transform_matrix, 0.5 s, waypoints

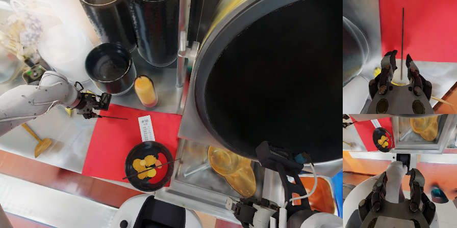R 243 -139 444, 9 21 -97, -1 -98 -21, 62. L 438 401 46, 5 -34 -94, -99 -15 0, 23. Camera 256 17 872, 30 9 -95, 27 -96 0
right matrix: 0.996 -0.011 0.089 0.243 -0.029 -0.978 0.207 -0.139 0.085 -0.209 -0.974 0.444; gripper: 0.062
left matrix: 0.139 -0.989 0.054 0.438 -0.927 -0.149 -0.344 0.401 0.349 -0.002 -0.937 0.046; gripper: 0.023

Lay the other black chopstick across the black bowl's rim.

right matrix: 0.996 -0.010 0.088 0.243 -0.028 -0.978 0.207 -0.139 0.084 -0.208 -0.974 0.444
left matrix: 0.145 -0.988 0.052 0.436 -0.927 -0.154 -0.343 0.402 0.347 0.002 -0.938 0.011; gripper: 0.024
